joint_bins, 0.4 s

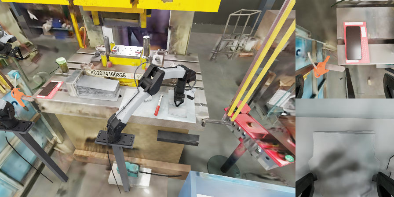R joints -45 144 126 -72 -1 45, 343 -651 19, 1 2 -100, -100 0 -1, 77. L joints 13 78 98 -85 6 12, 274 354 300, 43 -1 -90, -1 -100 1, 98. Camera -450 -548 770, 72 9 -69, 14 -99 1

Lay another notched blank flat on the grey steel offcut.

128 128 128 127 128 128 172 128 128 128 128 128 128 255
